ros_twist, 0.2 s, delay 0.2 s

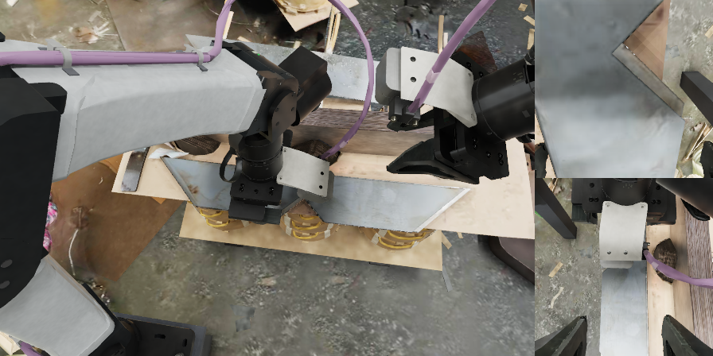R 248 -90 197, -1 61 -79, 100 1 0, 45. L 242 69 26, -6 3 -100, -100 0 6, 89. Camera 50 -5 559, 37 13 -92, 15 -99 -8

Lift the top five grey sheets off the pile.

right_twist: {linear: {x: 0.000, y: 0.000, z: 0.000}, angular: {x: 0.00, y: 0.00, z: 0.00}}
right_gripper: {position: 0.045}
left_twist: {linear: {x: -0.001, y: 0.001, z: -0.005}, angular: {x: 0.00, y: 0.00, z: 0.00}}
left_gripper: {position: 0.090}
